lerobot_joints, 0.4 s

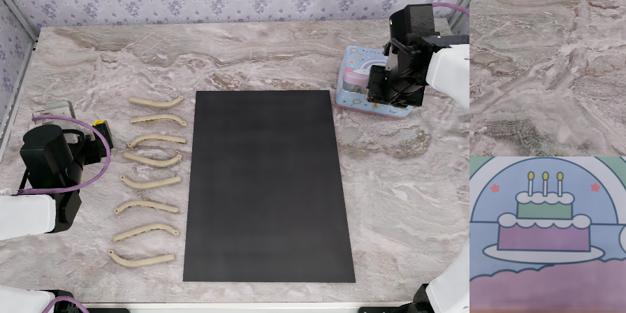R joints 3 109 81 -39 7 15, 443 -302 90, 38 -10 -92, -23 -97 1, 17. L joints 2 89 21 44 -13 -3, 375 351 81, 87 25 -42, 25 -97 -7, 93. Camera 1 -1 704, 44 2 -90, 0 -100 -2
{"right_j1.pos": 2.9, "right_j2.pos": 109.3, "right_j3.pos": 81.3, "right_j4.pos": -39.4, "right_j5.pos": 6.6, "right_j6.pos": 14.6, "right_grip.pos": 18, "left_j1.pos": 1.8, "left_j2.pos": 89.3, "left_j3.pos": 20.9, "left_j4.pos": 43.7, "left_j5.pos": -13.0, "left_j6.pos": -2.6, "left_grip.pos": 100}

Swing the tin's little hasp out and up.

{"right_j1.pos": 1.2, "right_j2.pos": 116.8, "right_j3.pos": 107.5, "right_j4.pos": -61.1, "right_j5.pos": 5.8, "right_j6.pos": 14.8, "right_grip.pos": 15, "left_j1.pos": 1.8, "left_j2.pos": 89.3, "left_j3.pos": 20.9, "left_j4.pos": 43.7, "left_j5.pos": -13.0, "left_j6.pos": -2.6, "left_grip.pos": 100}
